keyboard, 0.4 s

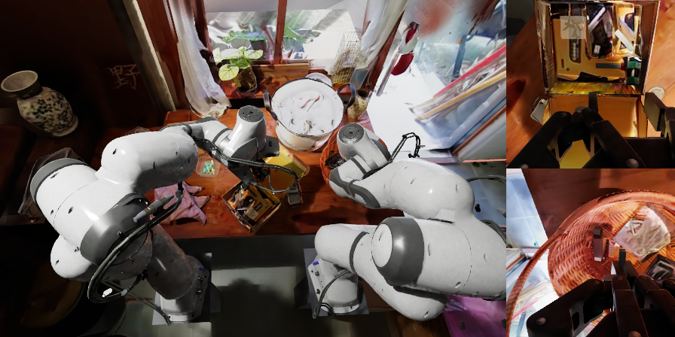R 401 928 540, 37 91 20, -93 34 16, 7. L -2 907 495, 1 100 -1, -71 1 71, 54. Camera 1105, 0 87 50, 100 0 0

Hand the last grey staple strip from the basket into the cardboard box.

R> a35 r26 s2 k3 e5 j5 x7 L> a3 r6 w2 k2 q2 l5 z16
